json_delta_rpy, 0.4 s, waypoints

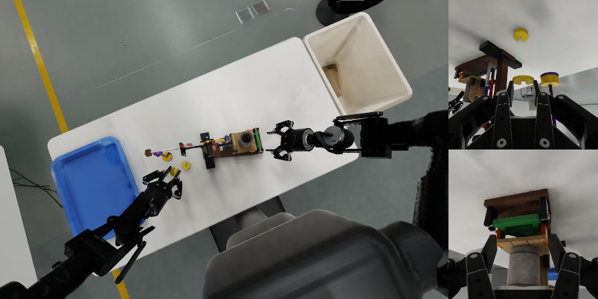R 301 -153 91, 28 54 -80, -91 42 -3, 62. L 309 211 142, 51 -49 -71, 69 73 -1, 33. Camera 235 51 926, 11 -4 -99, -33 -94 0

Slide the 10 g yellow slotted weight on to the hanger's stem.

{"right": {"position": {"x": 0.0, "y": 0.4, "z": 0.2}, "rotation": {"roll": 0.3, "pitch": 0.0, "yaw": -0.1}, "grip": 0.71}, "left": {"position": {"x": 24.8, "y": 30.8, "z": 5.2}, "rotation": {"roll": 0.2, "pitch": -0.1, "yaw": 13.2}, "grip": 0.00}}
